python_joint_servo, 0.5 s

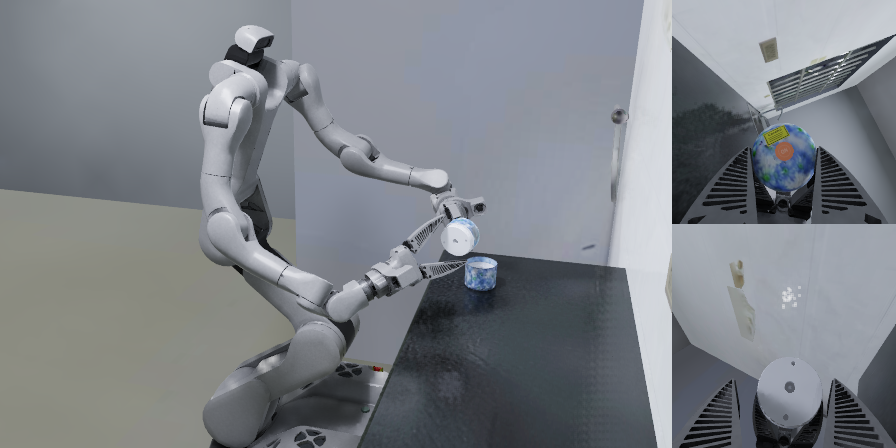R joints -75 -15 5 -75 73 -30 58, 426 -138 210, 71 59 38, 48 -1 -88, 117. L joints 43 15 16 -59 -59 54 -54, 444 -82 211, 27 -96 8, -36 -3 93, 84. Base. Camera 659 -1848 874, -28 90 -34, 95 30 0
right.servo_j([-1.312, -0.258, 0.084, -1.302, 1.267, -0.529, 1.012])
right.gripper.move(0.117)
left.servo_j([0.747, 0.261, 0.280, -1.023, -1.026, 0.943, -0.937])
left.gripper.move(0.084)
base.move(0.000, 0.000, 0.000)

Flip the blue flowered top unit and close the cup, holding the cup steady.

right.servo_j([-1.354, -0.307, 0.141, -1.374, 1.320, -0.593, 0.990])
right.gripper.move(0.118)
left.servo_j([0.747, 0.261, 0.280, -1.023, -1.026, 0.942, -0.939])
left.gripper.move(0.078)
